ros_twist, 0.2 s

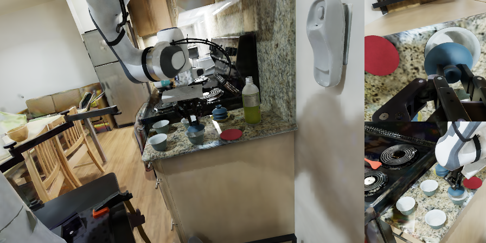R 546 237 88, 9 9 -99, -76 65 0, 27. Camera 229 -386 393, 36 85 -38, 85 -47 -23

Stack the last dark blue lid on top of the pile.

twist: {linear: {x: 0.214, y: 0.090, z: 0.079}, angular: {x: 0.00, y: 0.00, z: 0.00}}
gripper: {position: 0.000}
